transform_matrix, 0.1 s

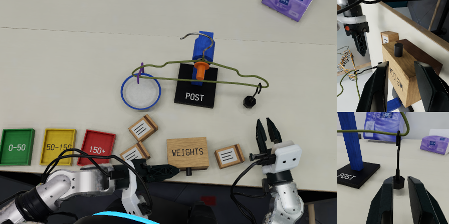R 343 -154 80, 91 42 0, 42 -91 0, 16. L 187 13 57, 39 -81 -44, -15 41 -90, 29. Camera 82 -9 712, 34 10 -94, 27 -96 0
right matrix: 0.002 0.422 0.907 0.343 0.006 -0.907 0.422 -0.154 1.000 0.004 -0.004 0.080; gripper: 0.016
left matrix: -0.910 -0.151 0.385 0.187 -0.412 0.413 -0.812 0.013 -0.036 -0.898 -0.439 0.057; gripper: 0.029

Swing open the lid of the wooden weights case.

right matrix: 0.002 0.422 0.907 0.343 0.006 -0.906 0.422 -0.155 1.000 0.005 -0.004 0.079; gripper: 0.017
left matrix: -0.921 -0.148 0.361 0.182 -0.390 0.401 -0.829 0.007 -0.022 -0.904 -0.427 0.059; gripper: 0.030
